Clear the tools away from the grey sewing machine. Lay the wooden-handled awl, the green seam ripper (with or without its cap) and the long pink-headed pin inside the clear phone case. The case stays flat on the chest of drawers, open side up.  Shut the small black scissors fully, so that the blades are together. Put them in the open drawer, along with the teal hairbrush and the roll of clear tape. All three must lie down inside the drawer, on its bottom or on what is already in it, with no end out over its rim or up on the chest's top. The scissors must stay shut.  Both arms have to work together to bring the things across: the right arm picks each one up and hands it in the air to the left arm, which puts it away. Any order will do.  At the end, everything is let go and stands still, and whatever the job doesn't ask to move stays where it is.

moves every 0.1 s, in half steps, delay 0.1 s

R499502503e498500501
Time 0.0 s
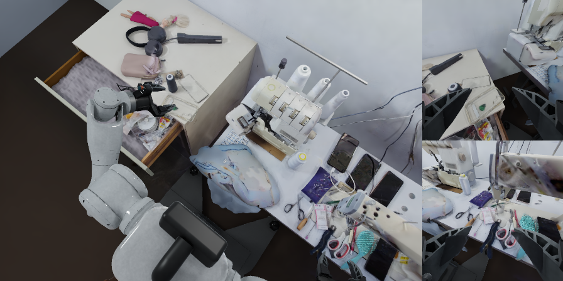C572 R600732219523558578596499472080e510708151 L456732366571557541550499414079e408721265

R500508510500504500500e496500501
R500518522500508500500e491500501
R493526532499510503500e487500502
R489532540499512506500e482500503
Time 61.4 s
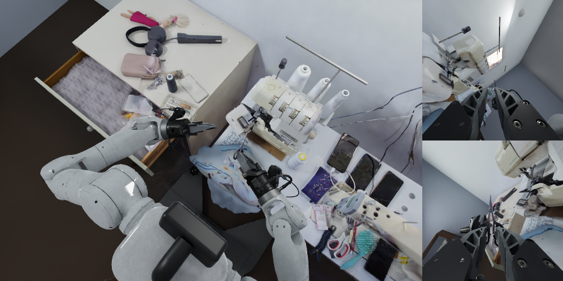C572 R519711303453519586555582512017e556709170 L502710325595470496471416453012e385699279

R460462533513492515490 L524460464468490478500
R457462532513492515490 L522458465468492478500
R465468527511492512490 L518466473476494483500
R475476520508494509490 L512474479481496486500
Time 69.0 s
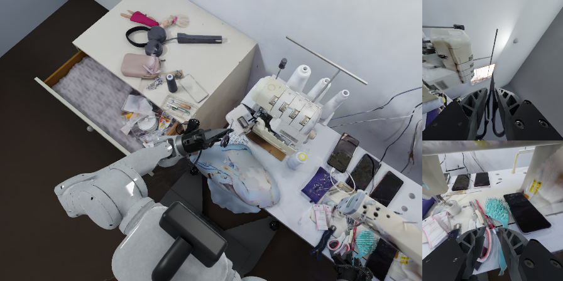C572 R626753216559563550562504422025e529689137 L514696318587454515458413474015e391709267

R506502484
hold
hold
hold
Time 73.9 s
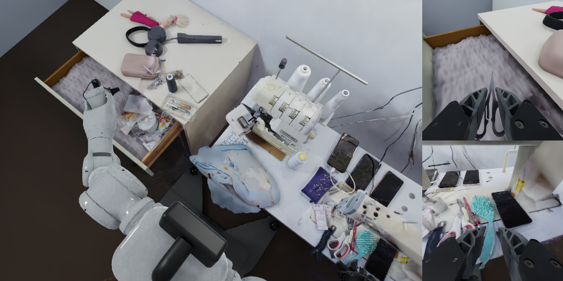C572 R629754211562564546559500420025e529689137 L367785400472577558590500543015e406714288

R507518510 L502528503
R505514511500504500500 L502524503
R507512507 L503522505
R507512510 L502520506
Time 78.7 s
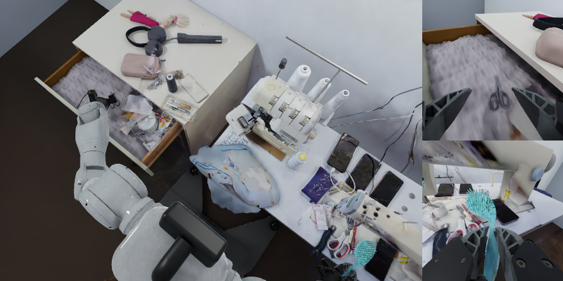C572 R617746208586541532539488409016e507691139 L367784389485569570594488532078e400714271

R434450507508518470490 L515448417517514496500
R433448512508516470490 L523442414517514496500
R435446516510514469490 L534440413517514493500
R438444519511510470490 L544438416518514490500
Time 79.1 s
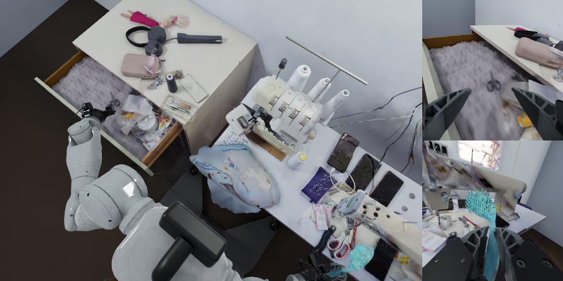C572 R604734210596517522525484405016e494691142 L373774373496561580596480520078e398712248

R444444524511506473490 L551438419516512489500
R446442528511504473490 L555438421514510485500
R447440532511502473490 L558436423510510479500
R448440534511500473490 L560436425506510477500
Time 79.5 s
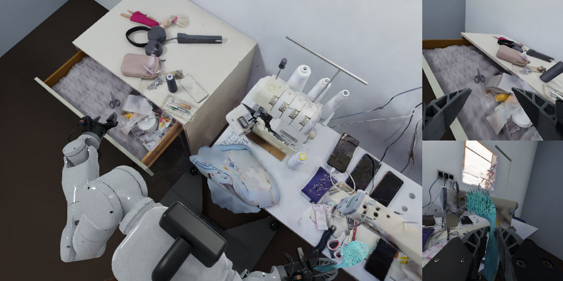C572 R593722215598495521520485403016e485690146 L385761357510552585594467509078e402707229

R452440533509496474490 L557438424498512477500
R455442534507494475490 L558440423493514473500
R474468518504498488490 L530462455494508485500
R492492503 L504488485
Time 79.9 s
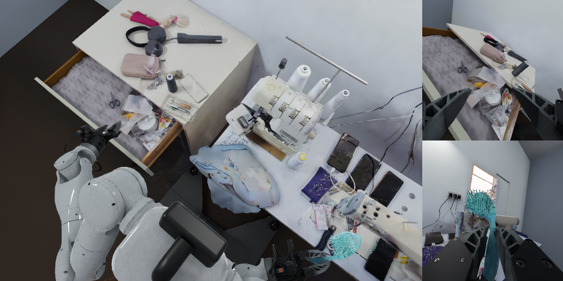C572 R585712222595479523521486403015e481690149 L395751344525551583588452503078e405701218

hold
hold
hold
hold
hold
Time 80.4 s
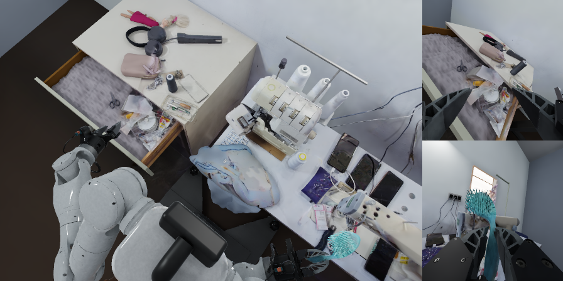C572 R585711222595479523520487403015e481691149 L395751344525551582588452503078e405700217

R499502516501496502490e506506501
R495508559502484503490e522522500
R486510620503468508490e549544500
R470512674501452509490e574562502
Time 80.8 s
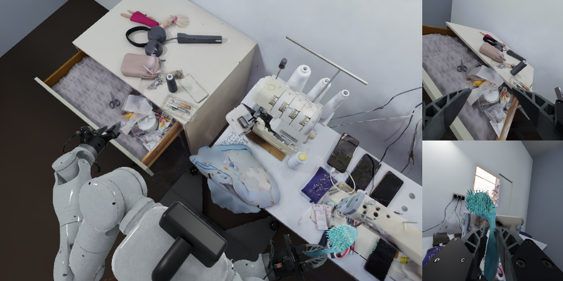C572 R584713229594481529527488405015e484693150 L395750344525551582588452503078e405700217

R443506712498436508490e596572509
R408502729493424507490e615574518
R373500724487418502490e630570526
R346508702478414496490e642560536
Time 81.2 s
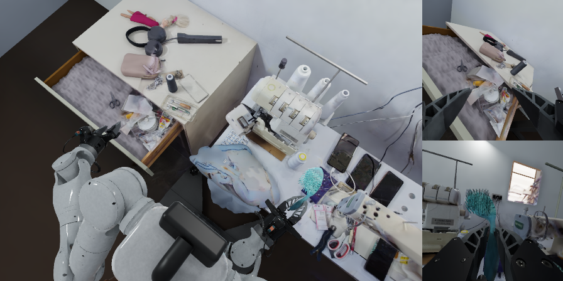C572 R566716276567492574573486433015e506707152 L395750344525551582588452503078e405700217

R331524663470414489490e646544542
R334544615465420485490e643526545
R354566570460430481490e633510544
R385576531461440479490e616496541
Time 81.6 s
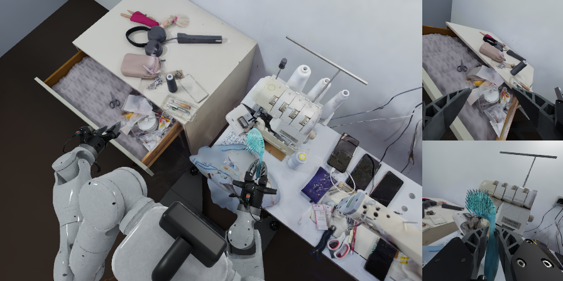C572 R537724300523509597594472481015e529713159 L395750344525551582588452503078e405700217

R420576504464454479490e596488533
R453566491470468482490e570486524
R477540492482480488490e542490515
R495518496492492496490e519494506
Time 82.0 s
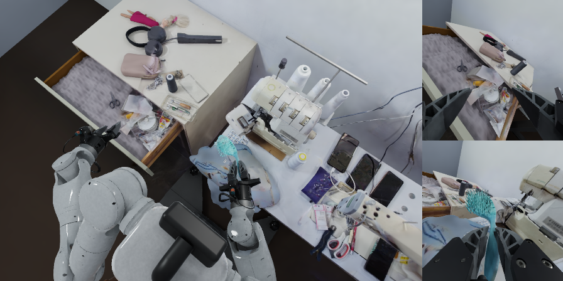C572 R521739301495532595590460518015e546712164 L395750344525551582588452503078e405700217

R502506499
hold
R502504499
hold
L516496509503506501500e496502505
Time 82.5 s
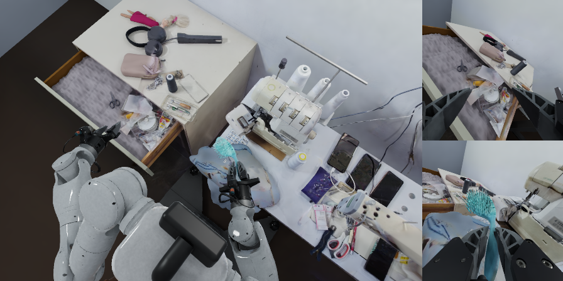C572 R521739301495533594590460519015e548711165 L395750344525551582588452503078e404700218

L566484535510520500500e490512521
L636464566520540501500e481528547
L707438585530560501500e475540573
L761412577541574503500e471546595
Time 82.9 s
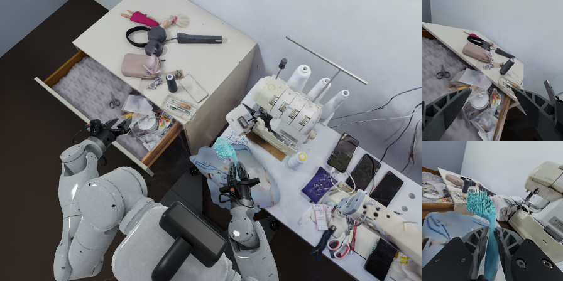C572 R521740301495533594590460519015e548711165 L419744355545542579586455475078e401704227

L795388546551588506500e472544617
L811376499557598512500e474538635
L689422485535560508500e486520585
L677426450538562510500e489512593
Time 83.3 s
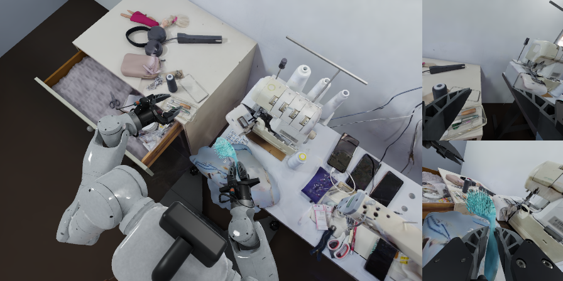C572 R521740301495533594590460519015e548711165 L471723358581524553558478421078e396710249

L707426402556586524500e486504627
L723420355569606530500e486492658
L661462339569600537500e491472652
L601502344567594544500e493456641
